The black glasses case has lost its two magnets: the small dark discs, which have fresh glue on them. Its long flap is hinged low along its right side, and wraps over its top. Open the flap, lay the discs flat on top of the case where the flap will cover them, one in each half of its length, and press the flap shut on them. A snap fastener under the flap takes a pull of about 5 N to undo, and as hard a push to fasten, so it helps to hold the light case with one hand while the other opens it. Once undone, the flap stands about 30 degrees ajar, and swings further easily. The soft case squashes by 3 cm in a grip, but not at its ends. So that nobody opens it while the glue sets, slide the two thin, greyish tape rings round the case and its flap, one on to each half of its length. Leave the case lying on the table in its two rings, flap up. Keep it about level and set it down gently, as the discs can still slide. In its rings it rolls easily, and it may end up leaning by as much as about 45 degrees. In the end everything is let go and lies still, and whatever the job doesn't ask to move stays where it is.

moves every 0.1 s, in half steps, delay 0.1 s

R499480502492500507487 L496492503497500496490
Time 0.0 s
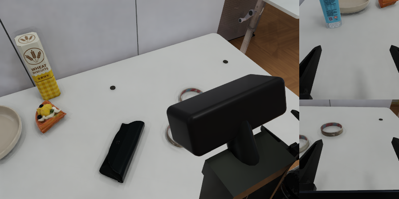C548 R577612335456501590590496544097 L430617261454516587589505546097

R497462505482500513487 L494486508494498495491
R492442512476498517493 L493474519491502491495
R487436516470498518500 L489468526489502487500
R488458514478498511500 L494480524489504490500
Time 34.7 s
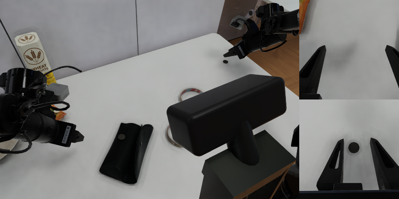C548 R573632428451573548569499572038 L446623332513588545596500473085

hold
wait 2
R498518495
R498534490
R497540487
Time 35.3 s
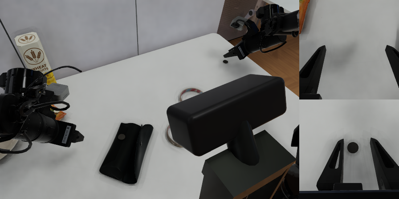C548 R573634428451572548569499572038 L446623332513588545596500473085

R497534492
R497528496
R497528496
R499520497
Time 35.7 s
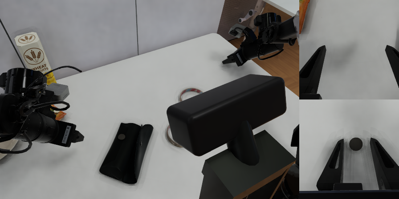C548 R573639427451573548569499572038 L446623332513588545596500473085

R499510497
R497508496
R497508496
R498508495497500501476
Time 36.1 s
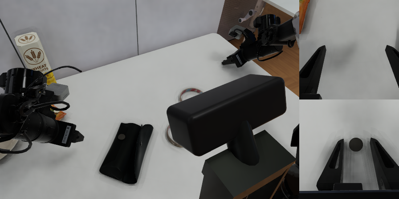C548 R573640427450572549569499572038 L446623332513588545596500473085

R500506496498500499476
R501506498498500499487
R501506498
R501506498
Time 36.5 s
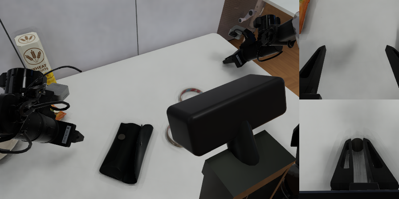C548 R573640427450572548569499573018 L446623332513588545596500473085

R501506498
R501506498498502499506
R501506498
R502496496
R502484496
R501464498
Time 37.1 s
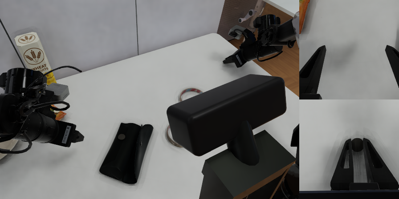C548 R573640427451572548569499572018 L446623332513588545596500473085

R497442501
R496446507506498501500
R495456513513498502500
R495470511510498503500
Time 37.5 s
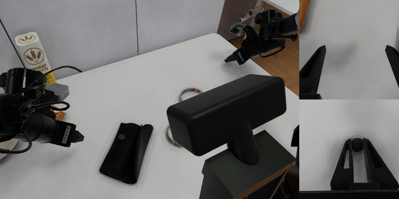C548 R573637425452575545570501572018 L446623332513588545596500473085

R495474509507498504500
R495476509507498504500
R495474509507498504500
R496482507505500503500
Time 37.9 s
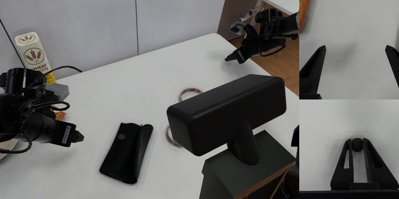C548 R573636426452574546569501572018 L446623332513588545596500473085

R498486504
R499492502
hold
hold
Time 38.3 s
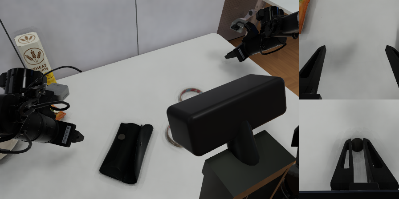C548 R573634426451573548569499572018 L446623332513588545596500473085

hold
R489482490 L488500496
R480462478 L480500492
R464458461499500497500 L476500490
R454468449 L481498493
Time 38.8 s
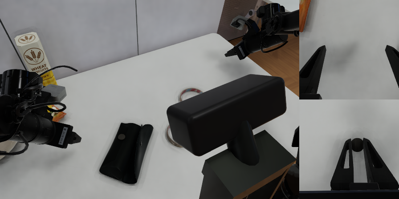C548 R571629424451573548570500571018 L444623332513589545596500473085

R447476441 L483496494
R467486463 L489498495
R467492463499500497500 L496500495
R460498455
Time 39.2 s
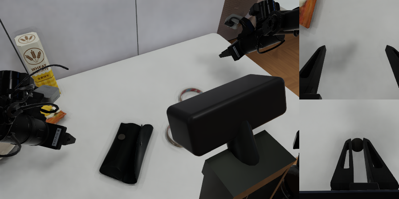C548 R563624416452573548570500571018 L442623331512588545596500473085

R444496438497498496500
R463494458
R465496459
R459498452497502496500
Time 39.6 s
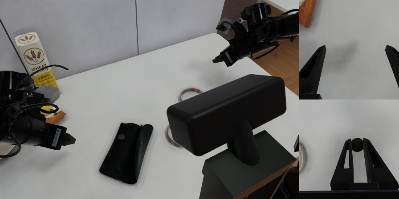C548 R555623407453574547571500571018 L442623331513588545596500473085

R446496439
R463494458
R465496459
R460496450497502496500
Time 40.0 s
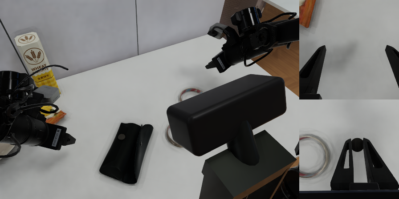C548 R548623398454576547571500570018 L442623331513588545596500473085

R447494437
R463494458
R466498458
R459496452499502497500
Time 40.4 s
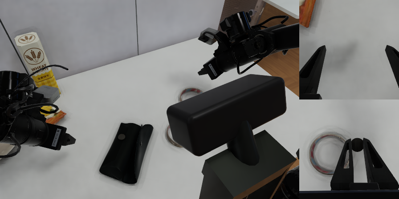C548 R540622389455577546572500570018 L442623331513588545596500473085

R446494439
R464496457
R466498458497496496500
R462498451
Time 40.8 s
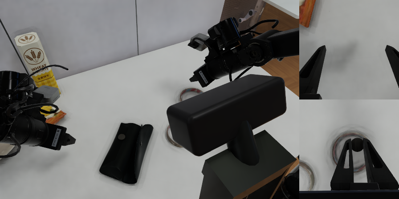C548 R532621381456577546572500569018 L442623331513588545596500473085

R448494439499498497500
R465492459
R463494458
R459494452499500497500
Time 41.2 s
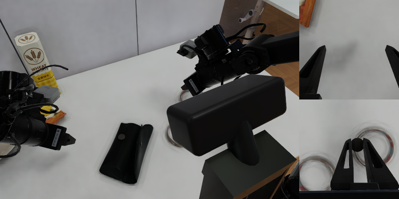C548 R525620372457579545573500568018 L442623330513588545596500473085

R446492439
R463494458
R464496461498498499500
R458496454
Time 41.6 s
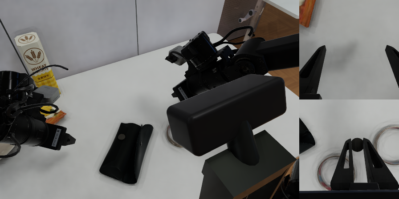C548 R517618363458579544573501568018 L442623330513588545596500473085

R445496440497498496500
R465498459
R465498459
R459496452
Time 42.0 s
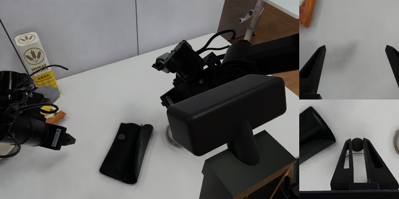C548 R510617354459580543574502567018 L442623330513588545596500473085

R446496439499496497500
R465498459
R464500461500498496500
R458498454
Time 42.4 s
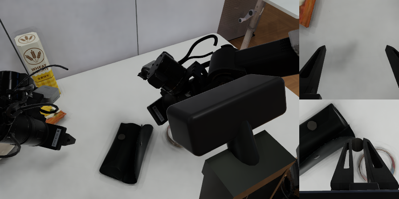C548 R502616346460581543574502567018 L442623330513588545596500473085

R443498439499498497500
R464500461
R461512466
R453522465499502497500
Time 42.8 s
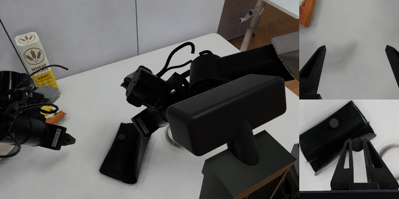C548 R494616337461582542575502567018 L442623330513588545596500473085

R446528456
R462522469500498496500
R471520478
R472520485499500497500
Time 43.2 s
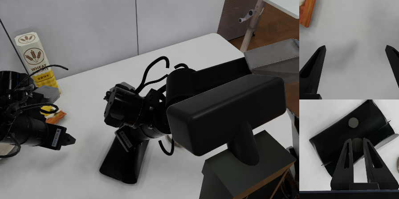C548 R486620331462583541575501566018 L442623330513588545596500473085

R474520485
R480520487
R483516489
R487512491
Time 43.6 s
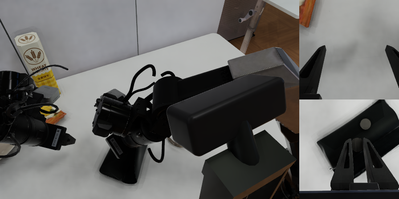C548 R481623329463583541575502566018 L442623330513588545596500473085

R488510492
R488510492
R488510494
R489510495
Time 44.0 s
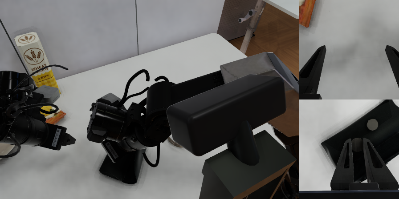C548 R479625327462583541575502566018 L442623330513588545596500473085

R494508495
R499504497
hold
hold
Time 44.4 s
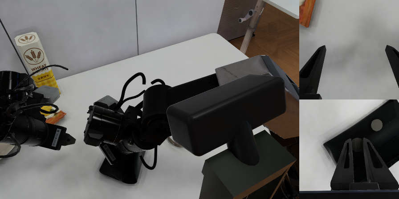C548 R478626327463583541575501566018 L442623330513588545596500473085

hold
R500518500
R498536499
R503542499
R503540499
R502522501
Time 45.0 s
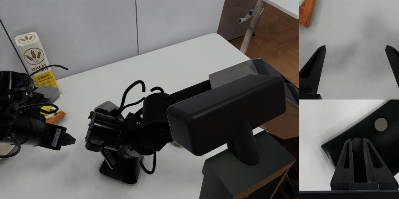C548 R477631327462583541575502566018 L442623330513588545596500473085

R502510501
R502506501499502497514
R504506500499502497510
R502506501499500497505
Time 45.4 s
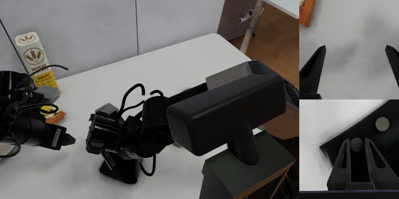C548 R477632327463583541575501566026 L442623330513588545596500473085

R500506500
R501506498
R503504499
R503488499
R503470499
R505444496
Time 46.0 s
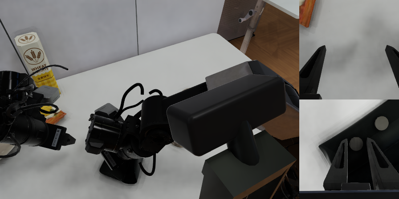C548 R478631327464584541575500566028 L442623330513588545596500473085

R502420492
R500426491501500507500
R499438493501500507500
R500464496
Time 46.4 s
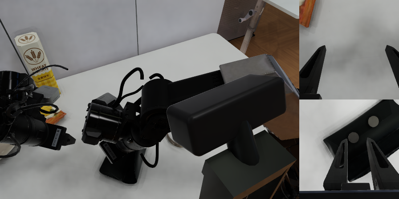C548 R479621326465585540575499566028 L442623330513588545596500473085

R496480498
R498488499
R498490499
R498490499
R498488499
R497492501
R499494502
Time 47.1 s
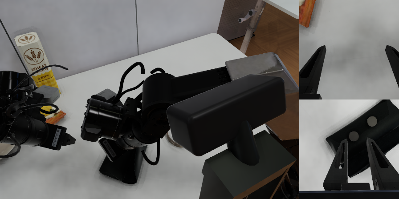C548 R479619325465584541575500566028 L442623330513588545596500473085

R500494500
hold
hold
hold
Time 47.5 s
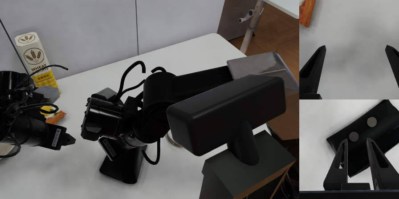C548 R479618325464584541575500566028 L442623330513588545596500473085

hold
R515496492502500501500 L520496501
R532492485 L539490502
R554490483504502502540 L561484504
R565490486503502504540 L571480507
R565494486504502502540 L571480507
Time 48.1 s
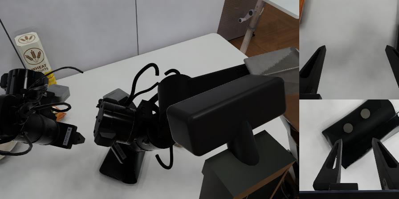C548 R486616323463583543576501564052 L449621331513589544597499474085

R564500506504502502535 L573484506
R562510523504502502522 L576486505
R564514533502504501508 L576488505
R561518543503504499500 L576496501
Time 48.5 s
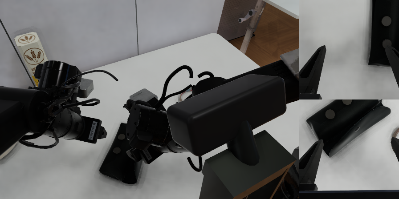C548 R498616324461580545577501564096 L463617331513588546597500474085

R558520550504504500500 L577504499
R556522549502506501500 L576506496
R557524547501506503500 L573512497
R558526550 L573516497
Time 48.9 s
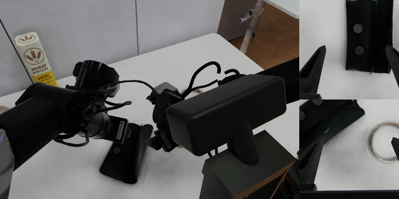C548 R508619333461578548579501562096 L477617331513588546597499474085

R555528546502504501500 L569518497
R550538543504506502500 L543528500
R548548538504506502500 L517536502
R544546532 L503536499
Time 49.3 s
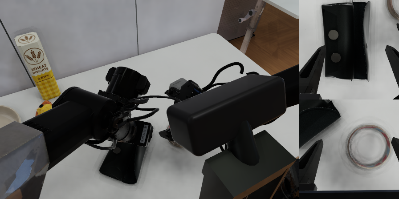C548 R517625342460576551580501561096 L488620330514588546596499472085

R528526516 L479524505
R510510507 L459510515
R502504501 L443502520
R504504502 L441496519
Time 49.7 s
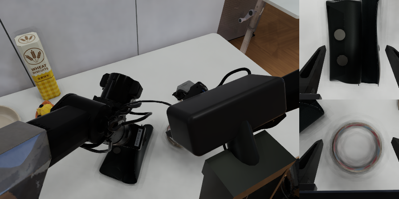C548 R521629345461576552581500559096 L483625332513588545596500472085

R504504502 L446500517
R504504502 L449504516
R503504499 L458512512
L462516512
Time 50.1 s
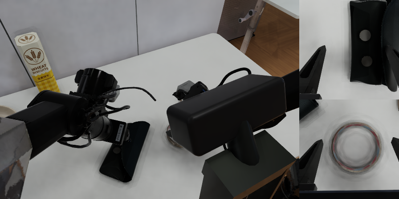C548 R521629345461576552581500559096 L473625335513588545596500473085

L470522510
L476524508
L479528505
L480530503
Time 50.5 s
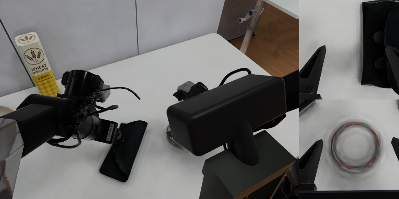C548 R521630345461576552581500559096 L469627337515587546596499472085

L481532502
L487528500495498504500
L490530497495498504500
L492532498
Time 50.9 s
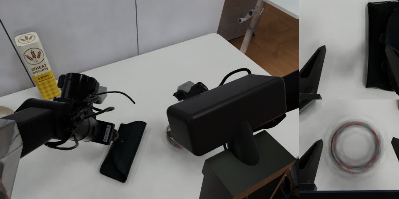C548 R521630345462576552581500559096 L467629338515587548596499472085

L493536496494500504500
L493536496494500504500
L498532495495500502500
L498522495
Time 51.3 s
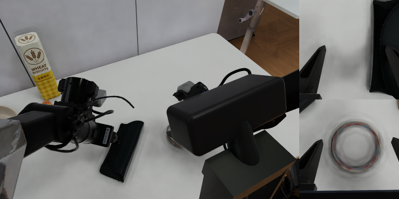C548 R521630345462576552581500559096 L466632338514587548596500473085

L498520495
L500518496
L500518496495500502500
L500518496495500502500
L498518495495500502500
L498516495
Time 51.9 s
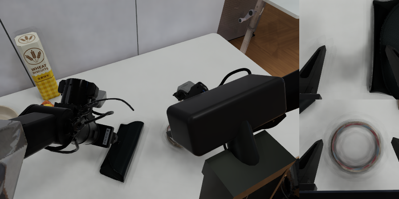C548 R521630345462576552581500559096 L466632338514587548596500473085

L498514495
L500514496
L500514496
L498514495
L497514496
L500514496
L500512496
L500512496
L498514495
L497514496
R500518500 L498496495492500503500
R499536497 L500478496489500503500
R502544496 L518468487484502505507
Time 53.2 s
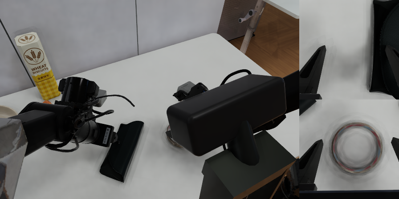C548 R521631345460575552581501559096 L466632338513588546596500473085

R503542499 L535464480484502505507
R503534499 L561464482489504503500
R503530499 L566472480492504503500
R503522499 L556482484495504502500
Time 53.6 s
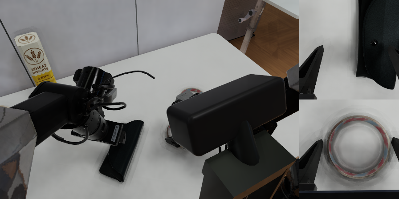C548 R521638345461576552581501559096 L472628333510594534596500472091

R502512501 L542486488495504502500
R502506501 L537484490
R500502500500500500476 L521486498
R500502500500500500476 L511488501
